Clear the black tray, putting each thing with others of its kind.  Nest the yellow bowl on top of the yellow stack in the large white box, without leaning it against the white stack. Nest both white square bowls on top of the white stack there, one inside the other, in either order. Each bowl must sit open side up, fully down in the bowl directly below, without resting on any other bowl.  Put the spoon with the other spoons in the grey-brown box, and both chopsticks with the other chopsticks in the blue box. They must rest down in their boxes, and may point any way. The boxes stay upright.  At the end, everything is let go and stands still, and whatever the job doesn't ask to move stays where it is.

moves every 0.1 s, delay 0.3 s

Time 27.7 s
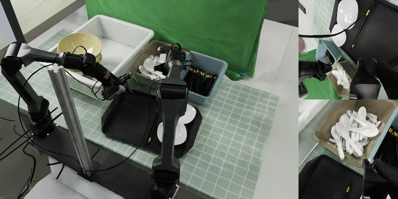C546 R525717497493584554600504507021 L482712454561579508422562488027

R525497479498512498500 L518518483501504498500
R524498478498511498500 L518517482501504498500
R526498474497512499500 L521519480500504498500
R529498471497514499500 L524521477500505497500
R524498477497511499500 L521514482500504497500
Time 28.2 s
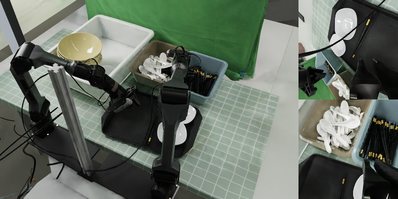C546 R534716488502586552599504491021 L489721447561579505422562493027

R519500480497509499500 L519510484500504496500
R516500482497508499500 L518508485500504496500
R514501482497507499500 L517507485500503497500
R513500484498506499500 L515506487500503497500
R511500486498505499500 L513503489500502497500
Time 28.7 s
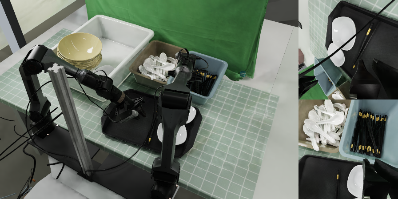C546 R542715481509587549597503477021 L495729440561579502421561497027

R510500488498504499500 L511502491500502497500
R509500490498504499500 L510501492500502497500
R508501490498504499500 L510500493500502497500
R507501490498503499500 L510500492500502496500
R507501490498503499500 L510501492500502497500
